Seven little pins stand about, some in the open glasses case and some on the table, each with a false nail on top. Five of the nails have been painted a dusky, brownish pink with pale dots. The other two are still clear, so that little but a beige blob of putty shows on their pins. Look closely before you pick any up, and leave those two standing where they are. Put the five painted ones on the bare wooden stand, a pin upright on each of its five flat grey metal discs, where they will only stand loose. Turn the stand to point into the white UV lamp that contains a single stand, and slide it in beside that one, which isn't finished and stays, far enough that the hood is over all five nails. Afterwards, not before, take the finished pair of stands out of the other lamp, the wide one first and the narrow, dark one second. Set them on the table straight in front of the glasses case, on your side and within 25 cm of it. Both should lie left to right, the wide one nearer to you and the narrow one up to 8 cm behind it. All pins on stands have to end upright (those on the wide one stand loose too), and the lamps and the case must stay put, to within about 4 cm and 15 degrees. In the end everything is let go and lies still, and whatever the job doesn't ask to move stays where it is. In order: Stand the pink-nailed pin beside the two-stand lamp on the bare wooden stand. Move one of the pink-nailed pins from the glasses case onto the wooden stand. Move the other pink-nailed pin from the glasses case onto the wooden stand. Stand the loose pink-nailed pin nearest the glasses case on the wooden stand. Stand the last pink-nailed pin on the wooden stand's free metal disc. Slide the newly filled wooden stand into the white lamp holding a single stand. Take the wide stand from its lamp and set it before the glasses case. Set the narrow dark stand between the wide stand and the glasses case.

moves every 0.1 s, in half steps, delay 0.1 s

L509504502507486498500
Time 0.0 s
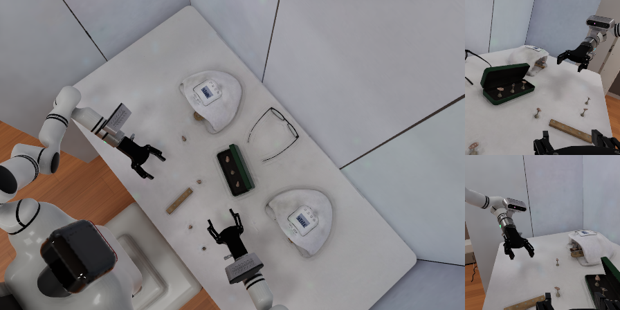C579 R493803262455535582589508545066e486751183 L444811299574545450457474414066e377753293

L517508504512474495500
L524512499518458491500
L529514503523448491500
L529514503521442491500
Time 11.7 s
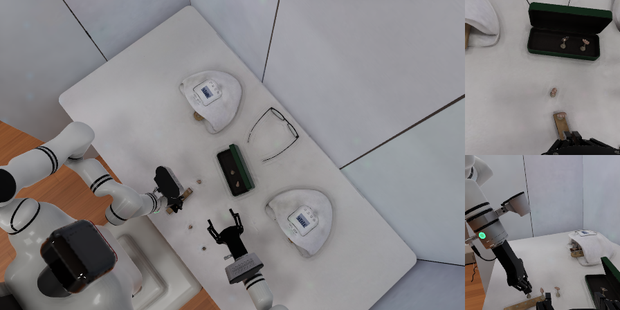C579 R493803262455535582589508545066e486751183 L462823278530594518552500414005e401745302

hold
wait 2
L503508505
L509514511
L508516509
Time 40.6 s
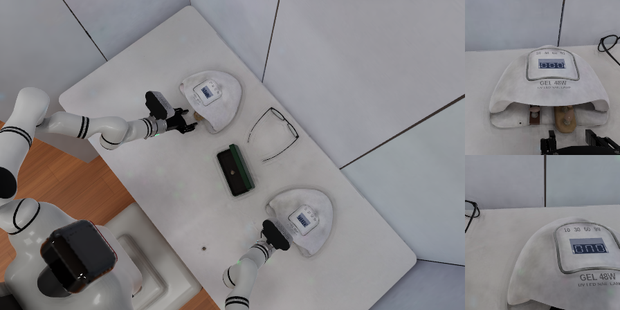C579 R550830257550577540562500422018e505735180 L467825346554576537557500418048e377733320

R497502503500498500510
hold
R487496491
R474492481
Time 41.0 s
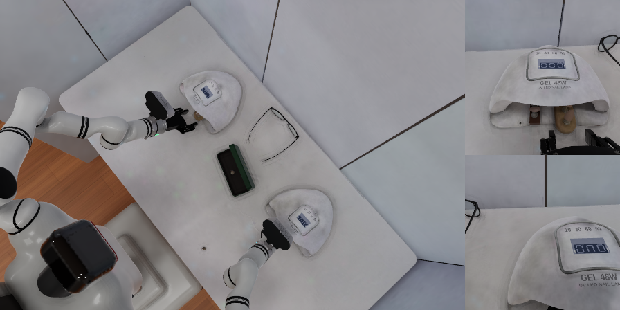C579 R549830257549577541563501422028e505735179 L467825346554576537557500418048e377733320

R449480454
R432470435
R444470442
R469474456e485500453
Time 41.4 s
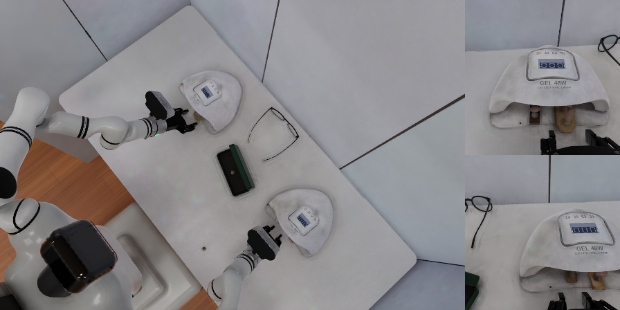C579 R537825250549577541564501423028e504735170 L467825346554576537557500418048e377733320

R488484480e489502475
R498496490
hold
hold
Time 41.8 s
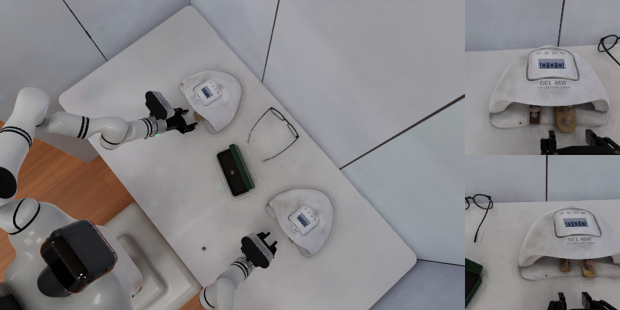C579 R535822246549577541563500423028e502735165 L467825346554576537557500418048e378733320

hold
L510504506
L521506512
L535510517
L541516519
L535514514
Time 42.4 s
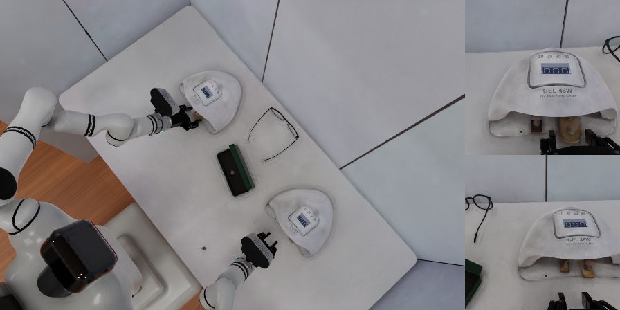C579 R535822245549577541563500423028e502735165 L471827350553576538558500418048e382733320

L527510505
L516506500500502500493
L508504499500502500493
L504504498500502500487
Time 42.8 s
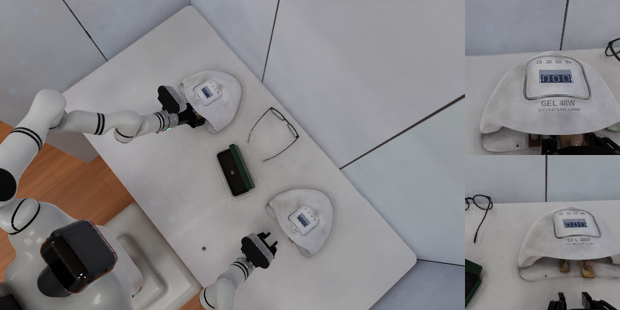C579 R535822245549577541563500422028e502735165 L476829352554575538557500418045e388733319

L501504498500500500490
L503502497500500500461
L501502498500500500465
L497496495500500500465
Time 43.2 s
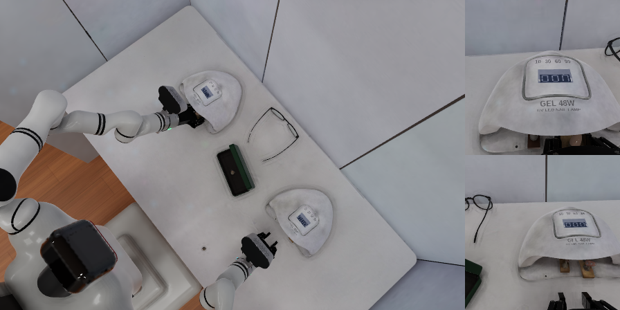C579 R535822245549577541563500422028e502735165 L476829352554575537557500418035e388734319

L492490494500500500466
L473490485
L456492481
L433496462
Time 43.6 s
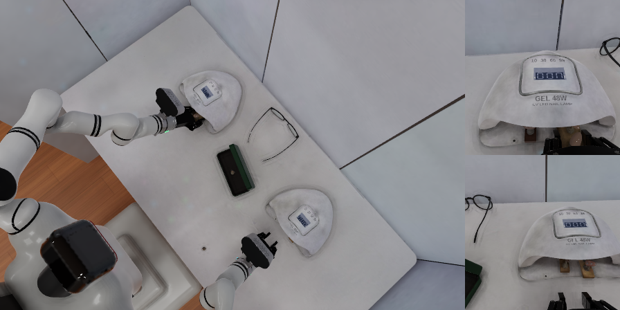C579 R535822245549577541563500422028e502735165 L473828348555575537556499417035e383734319

L419494453500502500490
L413496439502518501490
L415496433502530501490
L432500429502538501490
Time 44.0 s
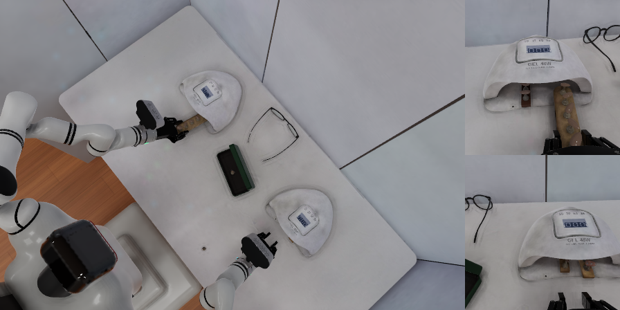C579 R535822245549577541563500422028e502735164 L459826336558575532549499413035e367733317

L446500431502544501490
L463498432502546501490
L472498437502546501490
L486500439500546500490
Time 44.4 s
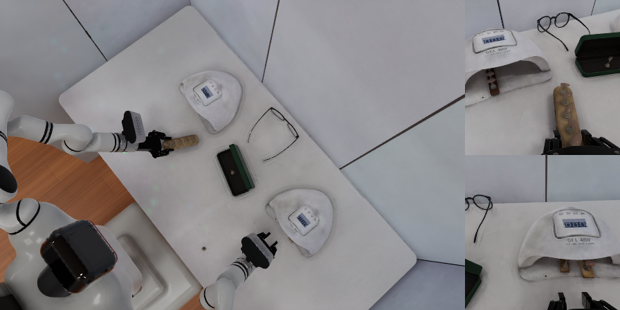C579 R535822245549577541563500422028e502735164 L450826321565575513519500402035e357728317

L491502443499546502490
L501498446502546501490
L507498448503548500490
L510500448501548498490
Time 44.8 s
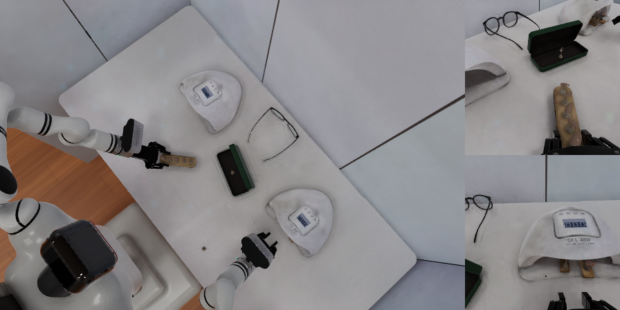C579 R535822245549577541563500422028e502735164 L449826308565575491486500401035e359723321

L513500448500548500490
L518500445500548500490
L524498444501550498490
L527500444500548500490
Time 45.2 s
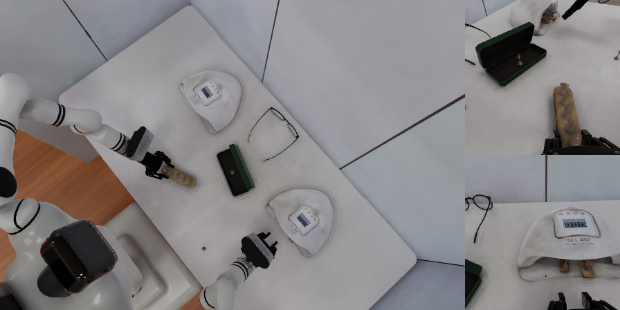C579 R535822245549577541563500422028e502735164 L451827298558576470454500411035e370722325

L528500442498548499490
L532502441500546497490e567522492
L532504441500542500490e565526485
L527504452500530500490
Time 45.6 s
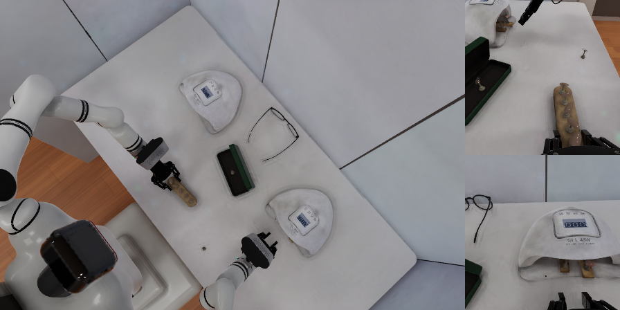C579 R535822245549577541563500422028e502735164 L456827288545576453428500431035e383724326

L522502468498518499490
L510502485498508499490
L505500494
hold
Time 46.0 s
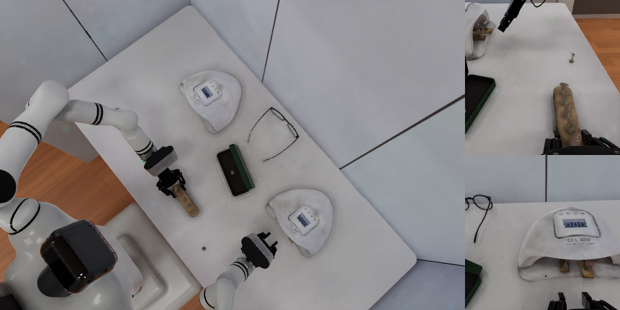C579 R535822245549577541563500422028e502735164 L459828282540575448421500439035e390726324

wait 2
L501504498
L500512500
L498514499
L500512497
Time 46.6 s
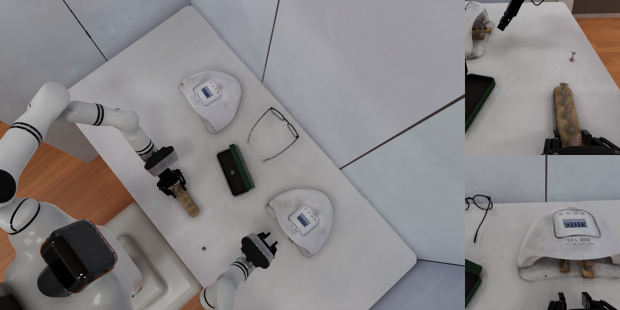C579 R535822245549577541563500422028e502735164 L459830283540575448420500439035e390727323

L500506497
L500504497
L501502498500500500514e490512494
L500502500500500500514e490512494
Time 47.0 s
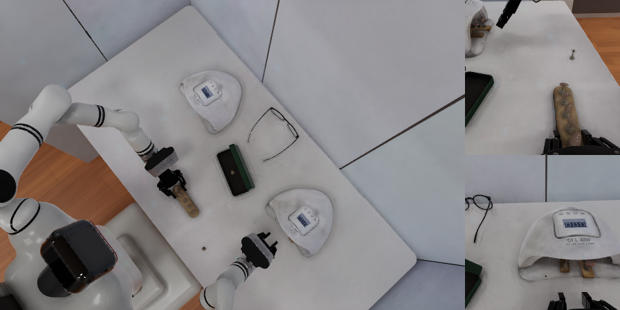C579 R535822245549577541563500422028e502735164 L459831282540575448421500439035e390729322

L496504499500500500513
L496504499
L495498506
L491492513
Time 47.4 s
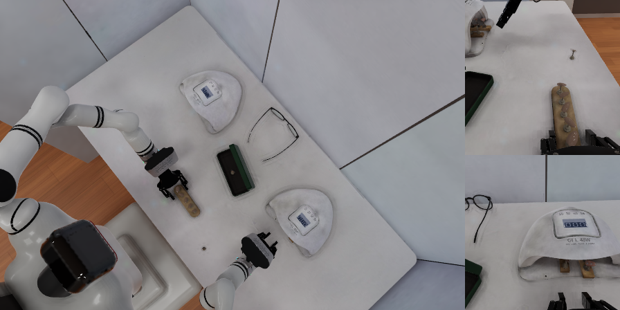C579 R535822245549577541563500422028e502735164 L459831282540575448421500439048e389730321

L475484536
L462478551500496500500
L467478582502474501500
L477480601500454503500
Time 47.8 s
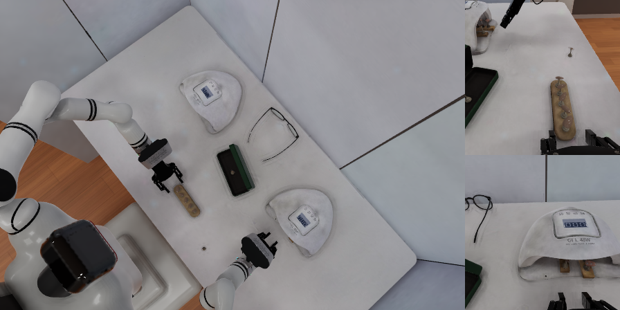C579 R535822245549577541563500422028e502735164 L455828290542575449423500437048e383727323

L486488612502442501483
L494492605500438500483e426492492
L498494595500438500488
L497498590502440501500
